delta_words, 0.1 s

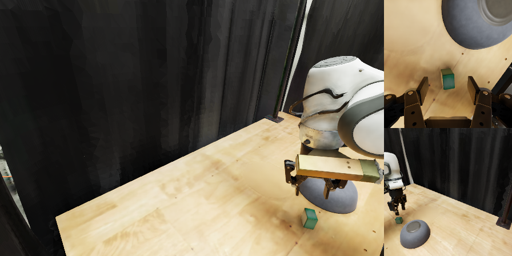R 332 402 392, 18 98 -1, 93 -18 -31, 65. Camera 490, 2 48 88, 100 -4 0

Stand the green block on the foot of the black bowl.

R right 1 down 5 near 21 cw 2 tipleft 6 open 1
